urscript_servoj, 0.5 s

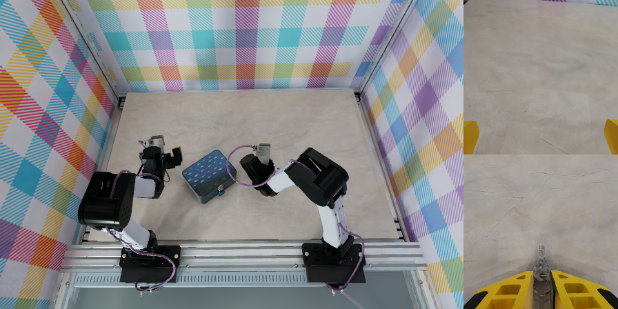R joints 45 118 47 24 41 32, 375 -90 12, 83 -10 -54, -11 -99 3, 12. L joints -4 92 23 41 -9 -7, 384 299 75, 88 8 -47, 12 -99 4, 94. Camera -165 9 966, 51 2 -86, -1 -100 -3
servoj([0.7921, 2.0515, 0.8215, 0.4250, 0.7167, 0.5649]) # right
rq_move(221) # right
servoj([-0.0674, 1.6087, 0.4077, 0.7070, -0.1539, -0.1303]) # left
rq_move(0) # left

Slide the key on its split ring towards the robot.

servoj([0.9849, 1.9419, 0.7351, 0.2086, 0.8642, 0.8573]) # right
rq_move(235) # right
